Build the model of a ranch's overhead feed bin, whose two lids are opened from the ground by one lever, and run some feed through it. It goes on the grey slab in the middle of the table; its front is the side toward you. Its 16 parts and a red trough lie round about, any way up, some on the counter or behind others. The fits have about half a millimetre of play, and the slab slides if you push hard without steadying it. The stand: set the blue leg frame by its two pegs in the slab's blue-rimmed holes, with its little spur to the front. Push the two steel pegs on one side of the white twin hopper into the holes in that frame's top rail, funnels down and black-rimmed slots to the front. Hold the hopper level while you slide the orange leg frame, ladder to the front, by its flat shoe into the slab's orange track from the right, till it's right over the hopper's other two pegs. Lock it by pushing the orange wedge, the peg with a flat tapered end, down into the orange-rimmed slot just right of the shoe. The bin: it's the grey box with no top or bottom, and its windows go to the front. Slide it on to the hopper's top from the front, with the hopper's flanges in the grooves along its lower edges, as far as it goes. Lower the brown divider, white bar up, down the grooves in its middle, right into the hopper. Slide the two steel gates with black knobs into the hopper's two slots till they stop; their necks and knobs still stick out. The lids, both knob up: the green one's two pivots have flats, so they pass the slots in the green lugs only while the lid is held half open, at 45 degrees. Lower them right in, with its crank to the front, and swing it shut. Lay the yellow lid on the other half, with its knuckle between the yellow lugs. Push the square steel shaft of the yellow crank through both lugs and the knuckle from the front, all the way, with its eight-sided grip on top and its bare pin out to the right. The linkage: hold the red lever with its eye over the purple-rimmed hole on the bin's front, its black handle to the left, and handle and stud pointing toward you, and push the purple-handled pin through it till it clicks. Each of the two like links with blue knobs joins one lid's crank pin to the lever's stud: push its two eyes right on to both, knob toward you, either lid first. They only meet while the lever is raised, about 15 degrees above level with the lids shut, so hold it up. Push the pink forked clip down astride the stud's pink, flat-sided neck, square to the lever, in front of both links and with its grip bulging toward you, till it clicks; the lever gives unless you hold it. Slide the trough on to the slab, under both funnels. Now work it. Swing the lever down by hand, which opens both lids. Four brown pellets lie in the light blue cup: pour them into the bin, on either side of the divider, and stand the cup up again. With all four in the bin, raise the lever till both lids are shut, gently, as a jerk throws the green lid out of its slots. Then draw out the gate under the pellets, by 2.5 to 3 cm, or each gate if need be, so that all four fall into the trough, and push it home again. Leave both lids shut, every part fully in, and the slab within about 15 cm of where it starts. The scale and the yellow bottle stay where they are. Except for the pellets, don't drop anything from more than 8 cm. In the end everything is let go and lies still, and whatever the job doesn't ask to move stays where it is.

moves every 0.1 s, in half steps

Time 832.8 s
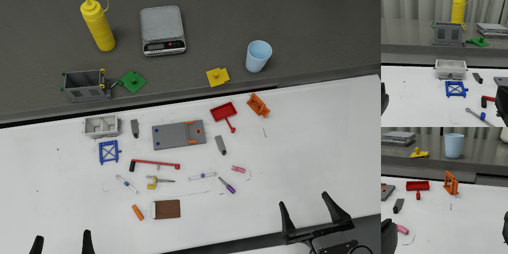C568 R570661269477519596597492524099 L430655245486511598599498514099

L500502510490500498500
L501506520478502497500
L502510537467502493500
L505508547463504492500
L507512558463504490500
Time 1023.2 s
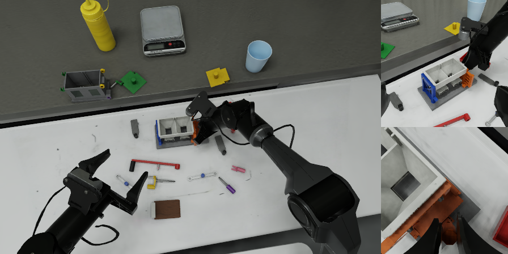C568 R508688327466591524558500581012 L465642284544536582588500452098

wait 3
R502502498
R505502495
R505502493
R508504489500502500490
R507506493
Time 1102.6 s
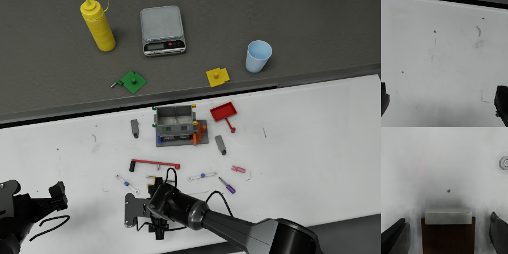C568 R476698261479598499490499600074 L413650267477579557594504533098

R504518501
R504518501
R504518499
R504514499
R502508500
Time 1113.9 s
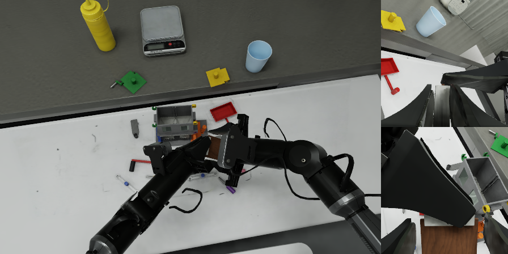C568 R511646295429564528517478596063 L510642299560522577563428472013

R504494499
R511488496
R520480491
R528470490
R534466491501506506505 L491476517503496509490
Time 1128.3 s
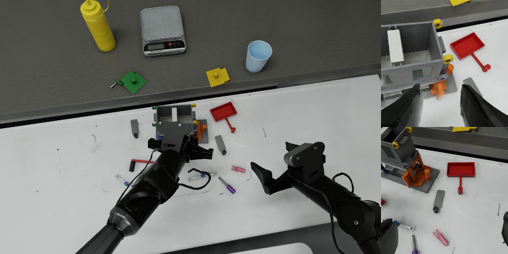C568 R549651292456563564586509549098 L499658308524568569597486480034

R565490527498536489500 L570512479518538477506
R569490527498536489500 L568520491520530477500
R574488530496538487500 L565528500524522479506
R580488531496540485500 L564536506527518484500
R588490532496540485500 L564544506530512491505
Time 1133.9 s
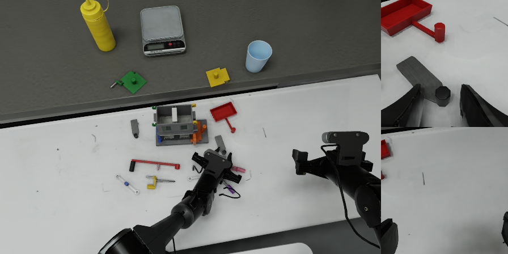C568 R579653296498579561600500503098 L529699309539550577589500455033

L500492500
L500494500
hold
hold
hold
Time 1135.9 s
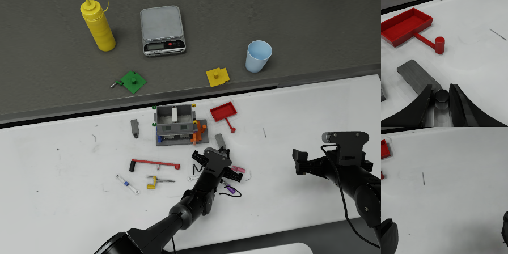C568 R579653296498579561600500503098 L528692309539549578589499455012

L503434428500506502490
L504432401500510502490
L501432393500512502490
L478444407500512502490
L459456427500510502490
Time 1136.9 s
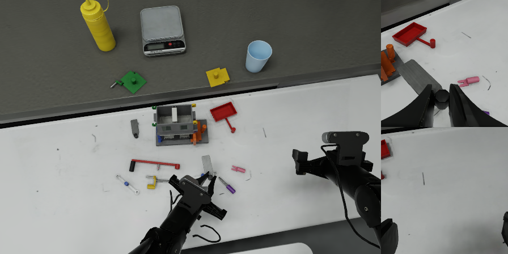C568 R579653296498579561600500503098 L514669282549548573583500445013

L429500464497510504490
L449510476495508505490
L463522492495506505490
L469530505497506506490
L474544524497506504490
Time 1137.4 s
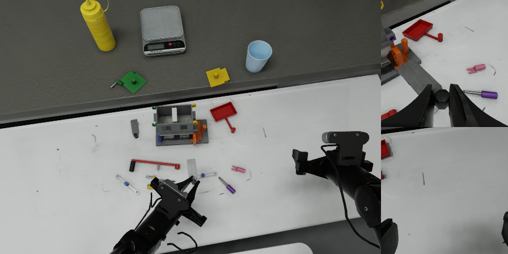C568 R579653296498579561600500503098 L504668279552548571581501441013

L479554541497506504490
L487566557498506502490
L490574561496506501490
L495556554496506497490
L496548548
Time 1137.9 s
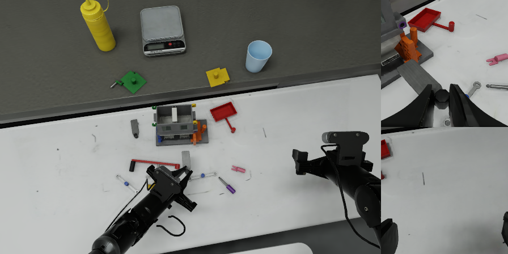C568 R579653296498579561600500503098 L499678289554550568578502437013

L497542544
L495542542498502498490
L497534534
L498528528
L498526526
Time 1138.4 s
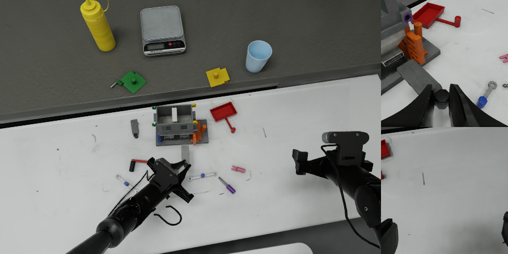C568 R579653296498579561600500503098 L498684294556550566576502435013

L498524526
L498522524
L500520522
L500520522
L500522522
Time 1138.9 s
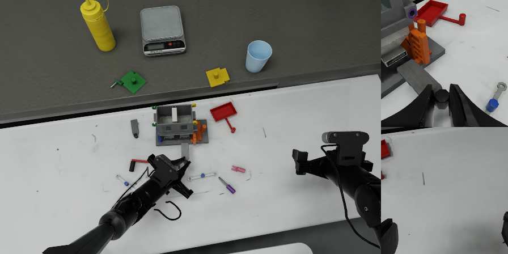C568 R579653296498579561600500503098 L498686297556550566575502434013

L499520518
L500514514
L500510512
L500508510
L500510510
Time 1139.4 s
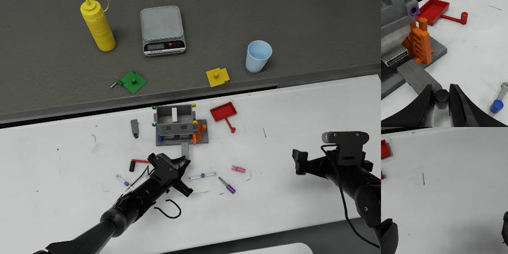C568 R579653296498579561600500503098 L498687298556550566575502434013

L500510510
L499508508
L499502506
L499500504
hold
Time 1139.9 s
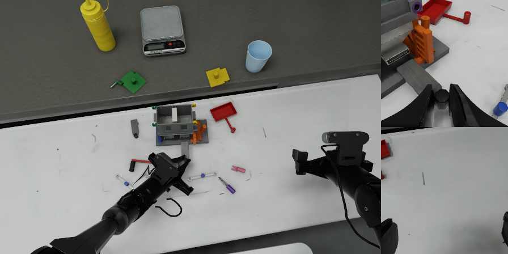C568 R579653296498579561600500503098 L498688299555550566577501436013

hold
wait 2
L500500502
L501500506500502498490
L500500510
L500500512
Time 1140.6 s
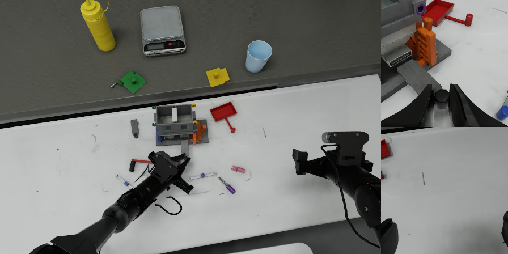C568 R579653296498579561600500503098 L498688301556549567577500436013

L500500510
L500500510
L499500506
hold
hold
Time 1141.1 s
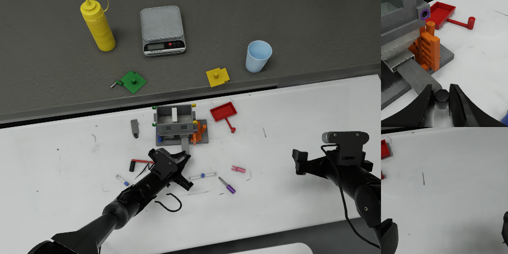C568 R579653296498579561600500503098 L498688303556549567577499436013

hold
hold
hold
L498504498499500504490
L498502500
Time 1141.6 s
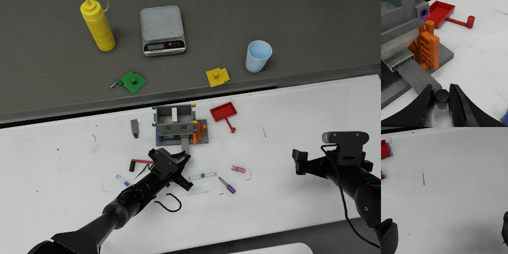C568 R579653296498579561600500503098 L498688302556549566576500435013

L498502500
hold
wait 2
L500498498500502498490
L500496498
L502496498
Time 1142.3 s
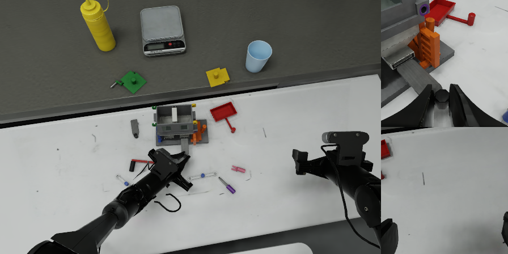C568 R579653296498579561600500503098 L497689302556550566576500435013

L502496498
L500496500
hold
hold
hold
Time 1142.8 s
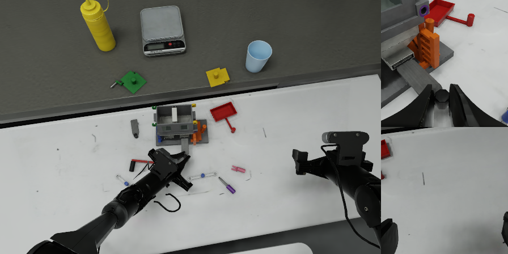C568 R579653296498579561600500503098 L497689302557550566576500435013

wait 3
L500500500
L500498502
L499498504
L501498504
L501498506
L501498508
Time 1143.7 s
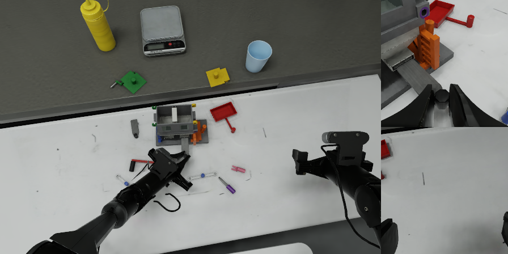C568 R579653296498579561600500503098 L497688302557549566576499435013

L501500508
L499502508
L499502506
L499504508
L498504510
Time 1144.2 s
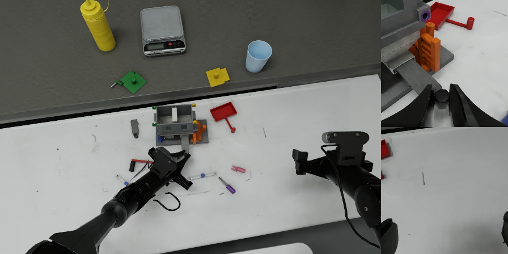C568 R579653296498579561600500503098 L498688303558549566576499434013

L498504512
L498504514
L497504516
L497502516
L497502516
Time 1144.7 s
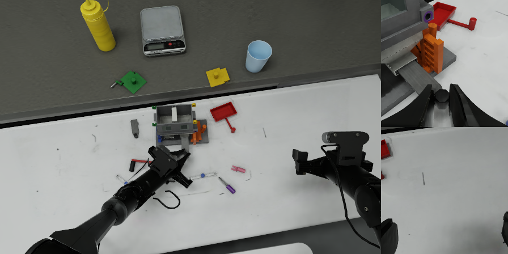C568 R579653296498579561600500503098 L497688304557549565576499434013

L500502512
L500502510
L501502508
L499502506
L499502506
L501502506
L501502506
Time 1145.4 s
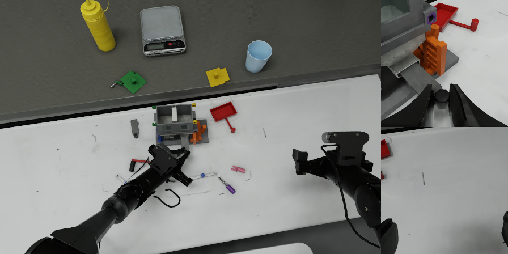C568 R579653296498579561600500503098 L497688305557549566576499435013

hold
hold
hold
hold
L499502504502498502490
L498502510
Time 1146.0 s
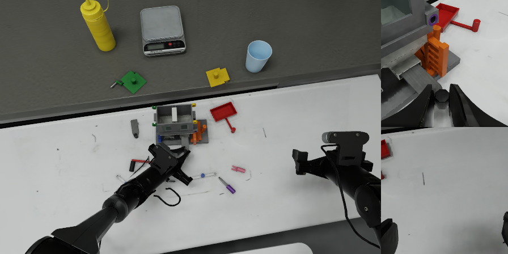C568 R579653296498579561600500503098 L497688306557549566576499435013

L498500514
L497498516
L497500516
L497498516
L497498516
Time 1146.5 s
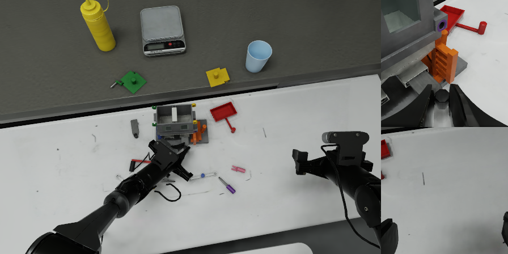C568 R579653296498579561600500503098 L497688310556549567576501435013

L500498514
L498498514
L498498514
L497498516
L497498516
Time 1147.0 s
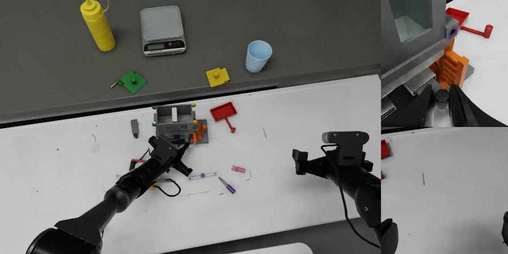C568 R579653296498579561600500503098 L497688313556549567576501435013

L498496512
L499498508
L499498506
L499498504
L499496504500500498490
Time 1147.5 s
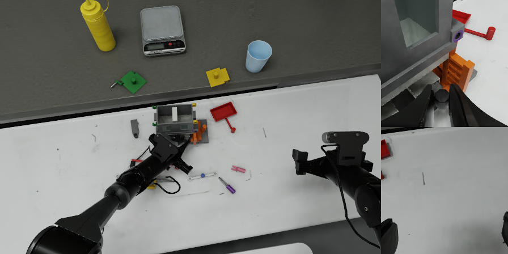C568 R579653296498579561600500503098 L497688314556549567576501435013

L497496504
L497496504
L497496504
L497496504
L497496504
L497496504
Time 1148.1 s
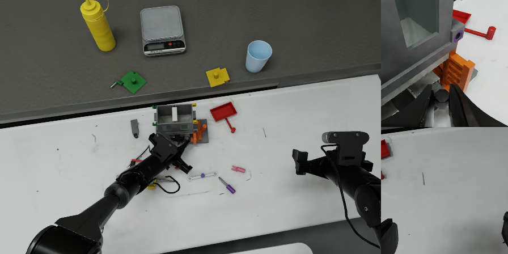C568 R579653296498579561600500503098 L497688315556549566576501435013

L498496502
hold
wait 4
L500498502502500500514
L500498500502500500510
L500498500502500500507
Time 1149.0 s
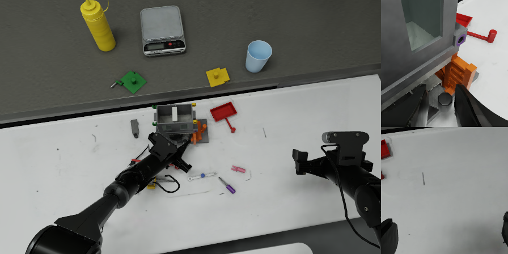C568 R579653296498579561600500503098 L496687315557548567576500435023

hold
L503504496
L503504496
L496500489
L490496484
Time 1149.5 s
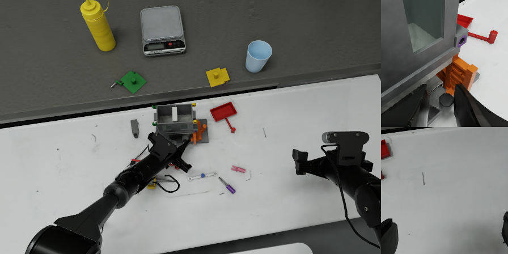C568 R579653296498579561600500503098 L496687315557548567576501435022

L480488473
L475484466
L463482456498492500500
L457484451498486500500
L453490454498476500506
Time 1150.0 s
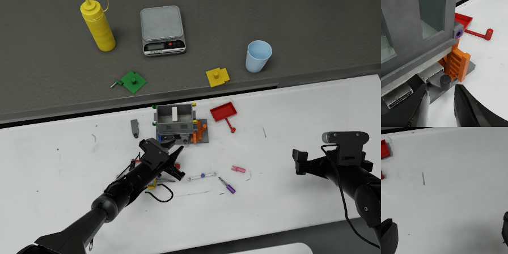C568 R579653296498579561600500503098 L490682308553548570580501439023

L453494462498470500506
L451504474496466499507
L455512479496466501500
L454520486494466501506
L453522490494466501500
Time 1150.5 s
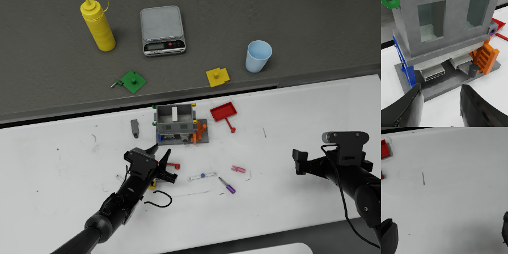C568 R579653296498579561600500503098 L479680305534547582592499461034

L454524495494464501505
L454524497493464503500
L454524499495464503506
L454522499495464503500
L453526503497462504506
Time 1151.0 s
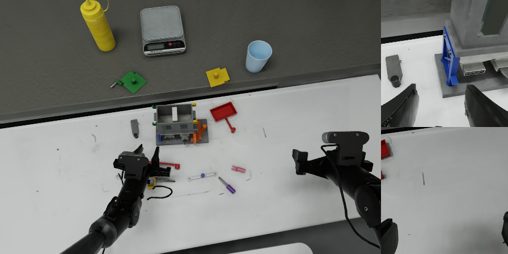C568 R579653296498579561600500503098 L469682306510548587599498489043

L452530509495462503500
L456530521497462504500
L467526529497468504500
L477522527499476504500
L485524520497484504500
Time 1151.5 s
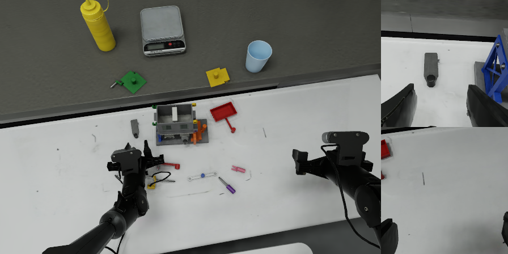C568 R579653296498579561600500503098 L459684310487549586598496517046

L490526515497492506500
L494526511497496506500
L494524511497498508500
L494522511497498508500
L494522511497498508500
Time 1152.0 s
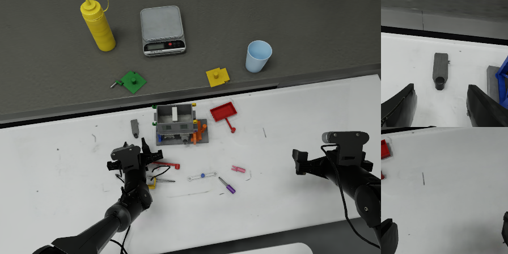C568 R579653296498579561600500503098 L457687312480549585597497525046

L492522509497500506500
L497520508497502506500
L499516506497504506500
L503512505497506506500
L504512503497506506500
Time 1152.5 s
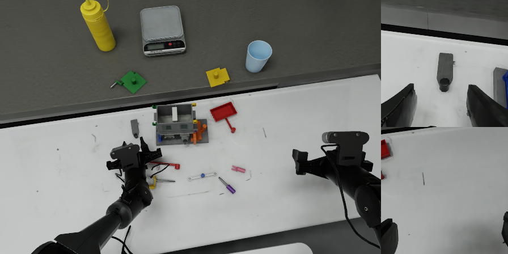C568 R579653296498579561600500503098 L455688313478550584596497528046

L506512503499506506500
L506512503499506506500
L506508503499506504500
L506504503
L504502501
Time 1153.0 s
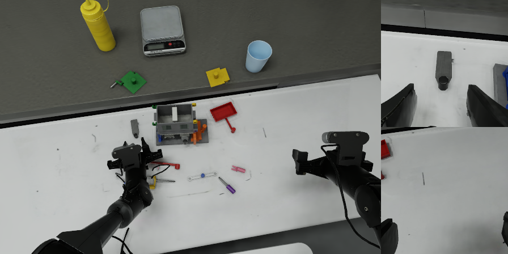C568 R579653296498579561600500503098 L456689313479550584597500525046

hold
hold
hold
L496510510500500500487
L495520521500500500487
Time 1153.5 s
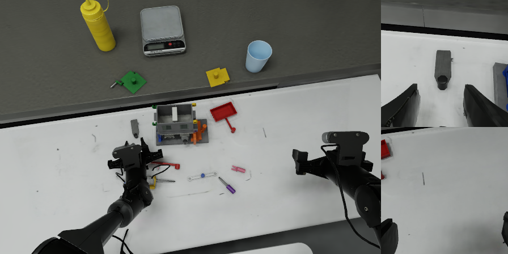C568 R579653296498579561600500503098 L456690314479550584597500525037

L491526529500500500493
L493524531
L497514522
L497510518
L497508516
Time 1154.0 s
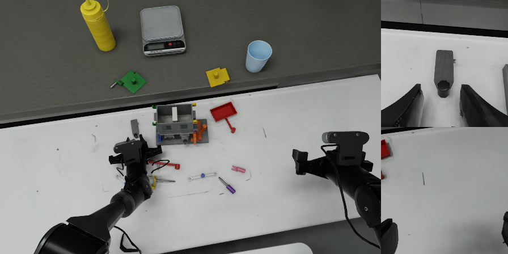C568 R579653296498579561600500503098 L454695318478550584597500525033

L497508518
L498504512
L500504510
L500506512
L500506512
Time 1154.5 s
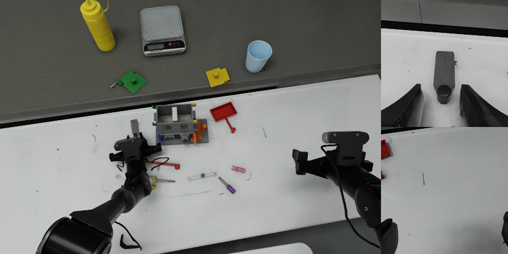C568 R579653296498579561600500503098 L453697321478550584597501525033

L500504510
L500502510
L501500506
L501498504
L502496502
